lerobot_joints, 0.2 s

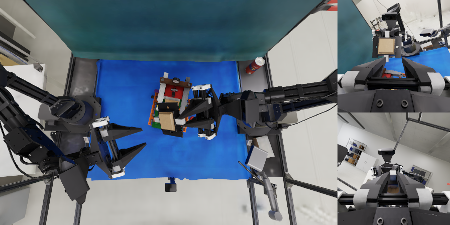R joints 3 -13 36 -26 -54 0, -91 -30 442, -38 81 44, 89 20 41, 14. L joints -45 -14 20 85 61 -66, -137 82 421, 31 -95 -8, -86 -24 -45, 36. Camera -147 15 801, 21 -2 -98, 2 -100 2
{"right_j1.pos": 2.7, "right_j2.pos": -13.3, "right_j3.pos": 35.8, "right_j4.pos": -26.0, "right_j5.pos": -54.4, "right_j6.pos": -0.4, "right_grip.pos": 21, "left_j1.pos": -45.2, "left_j2.pos": -14.3, "left_j3.pos": 19.8, "left_j4.pos": 84.8, "left_j5.pos": 61.3, "left_j6.pos": -65.6, "left_grip.pos": 55}

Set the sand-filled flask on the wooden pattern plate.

{"right_j1.pos": 6.0, "right_j2.pos": -11.6, "right_j3.pos": 33.9, "right_j4.pos": -27.0, "right_j5.pos": -60.2, "right_j6.pos": -1.8, "right_grip.pos": 0, "left_j1.pos": -45.2, "left_j2.pos": -14.3, "left_j3.pos": 19.8, "left_j4.pos": 84.8, "left_j5.pos": 61.3, "left_j6.pos": -65.6, "left_grip.pos": 56}
